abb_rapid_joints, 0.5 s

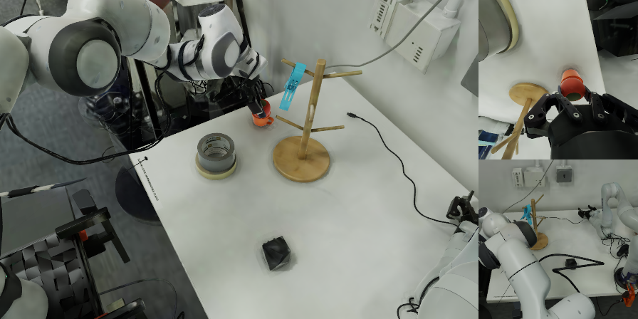R joints 35 63 -14 -71 -13 145 71, 743 296 62, 33 -20 -92, 50 87 -1, 54. Camera 288 -407 865, 29 55 -78, 88 -47 0
MoveAbsJ [35.1,63.3,-13.7,-70.9,-13.3,144.6,70.5], vmax, fine, tool0;
g_MoveTo 54.0;

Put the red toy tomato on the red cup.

MoveAbsJ [35.2,63.7,-13.9,-70.4,-13.5,144.7,71.3], vmax, fine, tool0;
g_MoveTo 13.3;
